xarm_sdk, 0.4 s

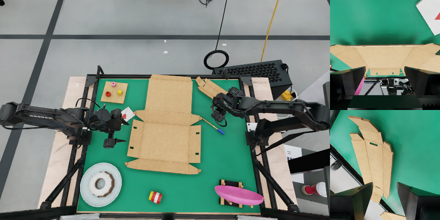R 181 -288 67, 61 9 -79, -68 56 -47, 38. L -5 213 102, -6 -71 -71, 100 -9 1, 80. Camera -284 9 1012, 40 1 -91, 1 -100 -1
right.set_servo_cartesian([181.1, -288.0, 66.8, -149.3, 24.1, -115.9])
right.set_gripper_position(409)
left.set_servo_cartesian([-5.3, 213.1, 102.4, 179.5, 45.1, 84.5])
left.set_gripper_position(850)

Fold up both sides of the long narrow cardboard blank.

right.set_servo_cartesian([187.4, -288.2, 57.6, -149.2, 21.6, -117.3])
right.set_gripper_position(405)
left.set_servo_cartesian([-5.3, 213.2, 102.5, 179.4, 45.1, 84.5])
